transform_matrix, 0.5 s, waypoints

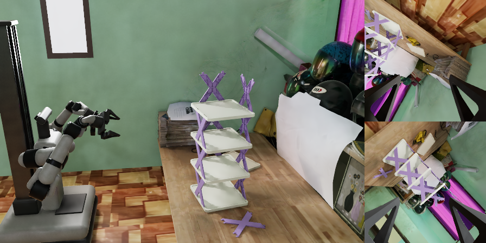R 430 -181 466, 84 35 -41, 1 75 66, 90. L 324 259 326, 80 -3 -61, -31 83 -46, 89. Base. Camera 534 -1810 1079, 12 93 -34, 99 -13 0
right matrix: -0.540 0.008 0.842 0.430 0.562 0.748 0.353 -0.181 -0.626 0.664 -0.409 0.466; gripper: 0.090
left matrix: -0.519 -0.314 0.795 0.324 -0.552 0.833 -0.031 0.259 -0.653 -0.455 -0.605 0.326; gripper: 0.089
base: 0.000 0.000 0.000

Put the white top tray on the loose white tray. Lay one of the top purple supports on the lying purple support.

right matrix: -0.486 -0.109 0.867 0.432 0.533 0.750 0.392 -0.072 -0.693 0.653 -0.307 0.576; gripper: 0.089
